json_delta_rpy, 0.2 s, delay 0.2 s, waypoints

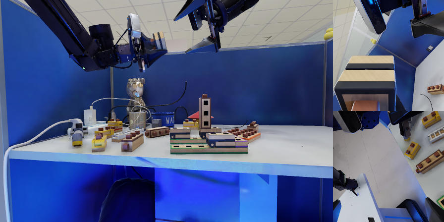R 334 -69 295, 3 86 -51, 65 -40 -64, 83. L 449 -8 308, 7 -98 18, -49 -19 -85, 31. Camera -54 -23 124, 100 1 -4, 1 -100 -1

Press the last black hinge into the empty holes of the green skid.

{"right": {"position": {"x": 42.8, "y": -14.1, "z": 35.3}, "rotation": {"roll": 10.0, "pitch": -9.9, "yaw": 1.9}, "grip": 0.95}, "left": {"position": {"x": 0.5, "y": 0.1, "z": -5.7}, "rotation": {"roll": 0.2, "pitch": 0.7, "yaw": 0.3}, "grip": 0.20}}
